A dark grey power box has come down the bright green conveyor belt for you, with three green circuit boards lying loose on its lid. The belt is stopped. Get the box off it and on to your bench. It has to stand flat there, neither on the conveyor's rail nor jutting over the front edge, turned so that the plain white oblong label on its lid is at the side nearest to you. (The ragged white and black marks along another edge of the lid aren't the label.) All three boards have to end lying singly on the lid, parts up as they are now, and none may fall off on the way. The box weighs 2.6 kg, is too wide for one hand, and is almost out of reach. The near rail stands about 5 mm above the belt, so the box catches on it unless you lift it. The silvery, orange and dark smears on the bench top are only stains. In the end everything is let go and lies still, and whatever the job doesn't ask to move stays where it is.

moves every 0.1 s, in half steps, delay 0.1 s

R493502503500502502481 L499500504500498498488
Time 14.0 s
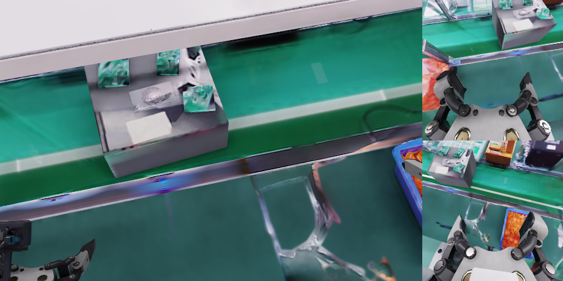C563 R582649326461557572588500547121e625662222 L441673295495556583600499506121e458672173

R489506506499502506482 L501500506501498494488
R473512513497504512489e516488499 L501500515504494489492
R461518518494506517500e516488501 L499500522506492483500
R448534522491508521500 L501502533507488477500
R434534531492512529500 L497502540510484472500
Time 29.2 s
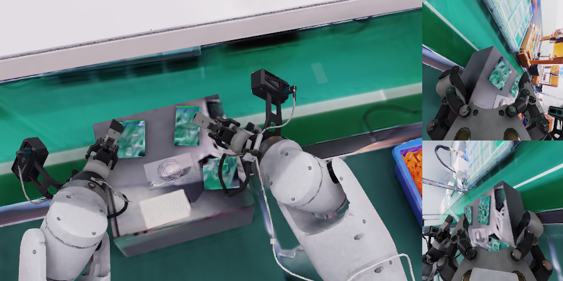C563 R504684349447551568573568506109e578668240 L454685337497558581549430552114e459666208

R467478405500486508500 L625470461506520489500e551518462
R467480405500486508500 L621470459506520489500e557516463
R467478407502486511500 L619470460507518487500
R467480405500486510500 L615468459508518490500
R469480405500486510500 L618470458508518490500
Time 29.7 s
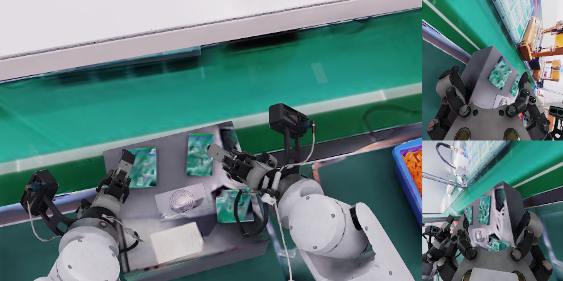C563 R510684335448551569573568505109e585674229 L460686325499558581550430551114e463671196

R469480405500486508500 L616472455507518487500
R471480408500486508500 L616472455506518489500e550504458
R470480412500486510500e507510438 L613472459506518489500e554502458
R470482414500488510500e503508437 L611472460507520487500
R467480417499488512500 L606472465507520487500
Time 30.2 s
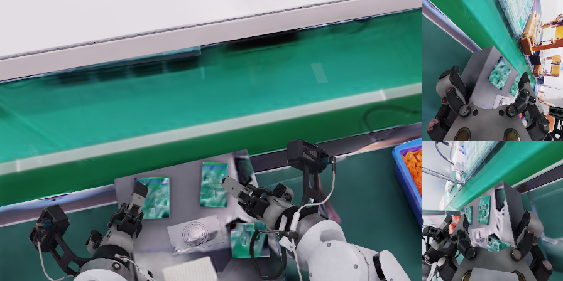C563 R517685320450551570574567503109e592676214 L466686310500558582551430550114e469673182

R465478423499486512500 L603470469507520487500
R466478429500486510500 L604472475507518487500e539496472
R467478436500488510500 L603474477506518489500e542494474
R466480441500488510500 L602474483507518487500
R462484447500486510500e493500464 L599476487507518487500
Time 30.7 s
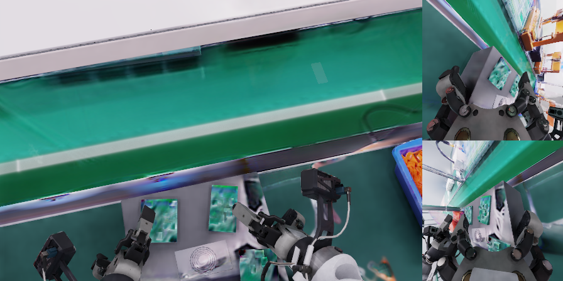C563 R520685310450551571573568503109e595676204 L469686301500557582552430549114e472672173

R461486453500486510500e489500467 L596480492507518487500
R458488456497488512500 L593482497507518487500
R451486461499486512500 L585482502507516487500
R450486465501486513500 L585482504507516487500
R449486471499486512500 L582482507507516487500
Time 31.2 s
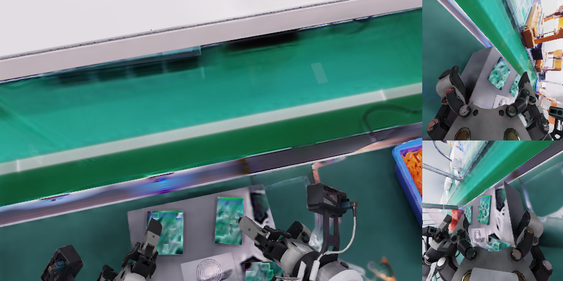C563 R522688306451551571574567503109e596676198 L472689298501557582552430549114e474671168

R451488473499486512500 L580484509505516487500
R454490474499486512500 L572488509505516487500
R460494475497488512500 L564490508505514487500
R468498477496490509500 L551492503504512489500
R478502481496492507500 L539498500502510490500
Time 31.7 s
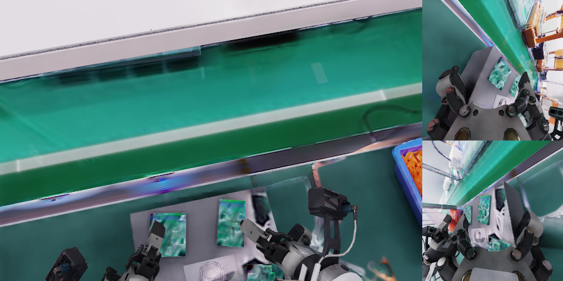C563 R523690306451551571574567502109e596676197 L473691297501558582552430549114e475671167

R475498482497492505500 L539496500502510490500
R483502486497494503500 L529498500502508492500
R488504489497494503500 L521500498499506494500
R494504490498496502500 L516502499499506496500
R497504493 L513502499499506496500
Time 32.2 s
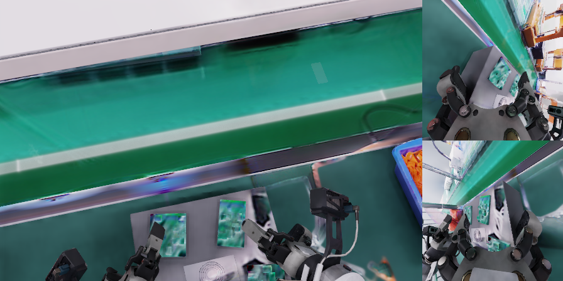C563 R524691306450551570573568503106e597675196 L473691297502557582552430548112e475671167

R501504494 L508502500
R503504497 L502502498501502496500
R506504499 L498502498
R510506500500500500514 L494502499
R514506503 L492502498500500500500
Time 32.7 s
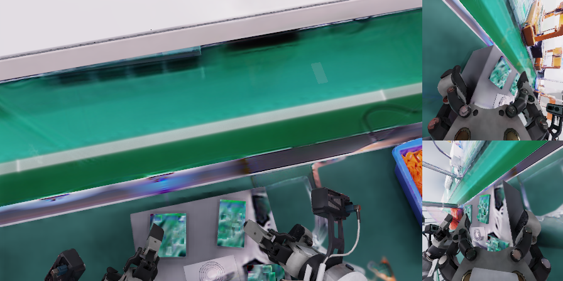C563 R524691306449551570573568504108e597675196 L472692297504557582552429547110e474671166

R510504502498502498495 L492500500
R506504501498502498487 L496498501
R502500500500500500491
hold
hold
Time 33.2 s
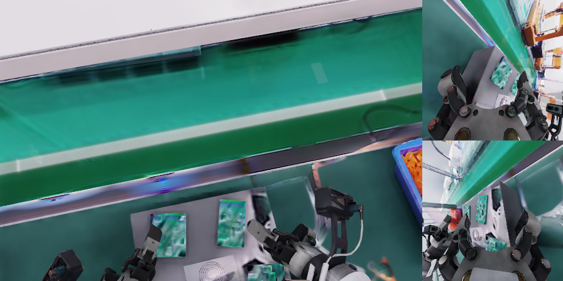C563 R525691306450551570573568503103e598675196 L472692296504557582552429547110e473671166

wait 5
R502492500 L498492500
R506482501 L494482499
R519460506 L478462495500500502514
R533444509 L465446492
R558432517504500499506 L439434489e481504512
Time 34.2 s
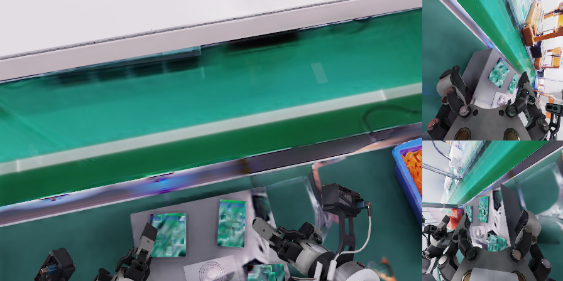C563 R528686306450552569573568502103e600675197 L469687296505558581552429548116e471672167

R575432520502500498506 L421434485502498500494e480504516
R587442525502502498512 L411444485
R587452525502502498509 L414454483
R564472518502502498509e514496503 L435472488500498502506
R542484513502502498505e504498501 L455484492500498502507e500502510
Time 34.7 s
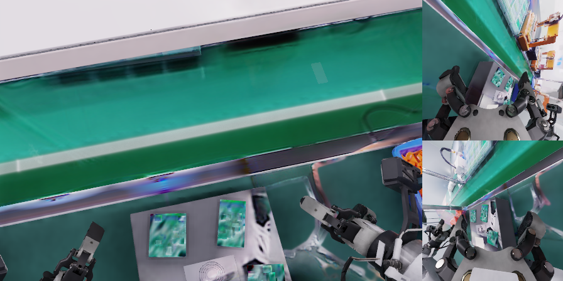C563 R548672311450551570574568503118e608673201 L449673291504557582552429547115e464672170

R518494504 L480494496500500500505e513502507
R506498501 L492496500
hold
hold
hold
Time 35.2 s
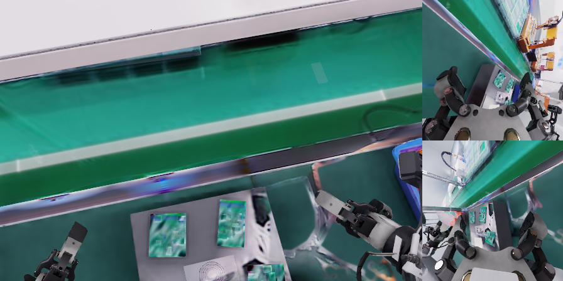C563 R550671311450551570573568503120e609673201 L447672291504557582552429547120e463672171

hold
hold
hold
hold
hold
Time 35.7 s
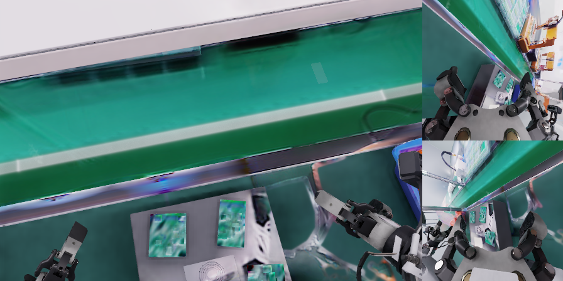C563 R550671311450551570573568503120e609673201 L447672291504557582552429547120e464672171

hold
hold
hold
hold
hold
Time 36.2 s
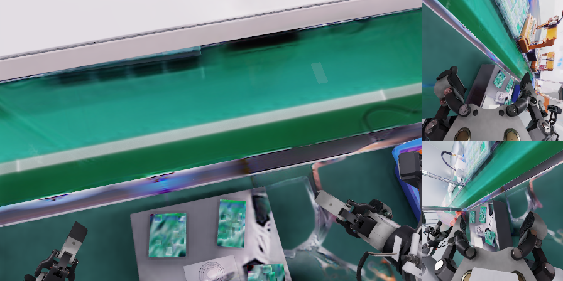C563 R550671311450551570573568503120e609673201 L447672291504557582552429547120e464672171

done
